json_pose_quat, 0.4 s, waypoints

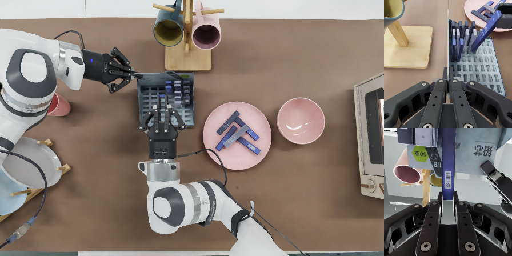R 599 78 173, 100 1 2, 0 99 -10, 18. L 683 157 130, 1 -77 -63, -100 -1 0, 3. Camera 439 -1 854, 12 0 -99, -1 -100 0
{"right": {"position": [0.599, 0.078, 0.173], "rotation": [0.715, -0.037, 0.697, -0.034], "gripper": 0.018}, "left": {"position": [0.683, 0.157, 0.130], "rotation": [0.300, 0.643, -0.635, 0.305], "gripper": 0.003}}

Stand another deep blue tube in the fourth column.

{"right": {"position": [0.612, 0.077, 0.146], "rotation": [0.715, -0.031, 0.698, -0.035], "gripper": 0.000}, "left": {"position": [0.682, 0.160, 0.126], "rotation": [0.301, 0.644, -0.638, 0.297], "gripper": 0.000}}
